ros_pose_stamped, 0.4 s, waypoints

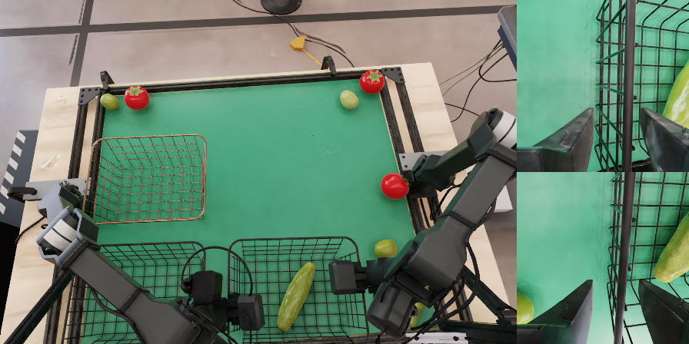R -238 -225 115, 3 20 -98, 3 98 20, 30. L -265 54 103, 26 -36 -90, -3 -93 36, 30. Camera -278 -10 867, 37 -2 -93, -8 -100 -1
right_pose: {position: {x: -0.2383, y: -0.2247, z: 0.1146}, orientation: {x: 0.014, y: 0.995, z: 0.100, w: 0.012}}
right_gripper: {position: 0.0297}
left_pose: {position: {x: -0.2652, y: 0.0538, z: 0.1029}, orientation: {x: 0.974, y: 0.007, z: 0.130, w: 0.185}}
left_gripper: {position: 0.0296}

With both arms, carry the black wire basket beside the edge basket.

right_pose: {position: {x: -0.2370, y: -0.2323, z: 0.1459}, orientation: {x: 0.016, y: 0.995, z: 0.100, w: 0.014}}
right_gripper: {position: 0.0299}
left_pose: {position: {x: -0.2732, y: 0.0666, z: 0.1327}, orientation: {x: 0.974, y: 0.009, z: 0.129, w: 0.187}}
left_gripper: {position: 0.0302}
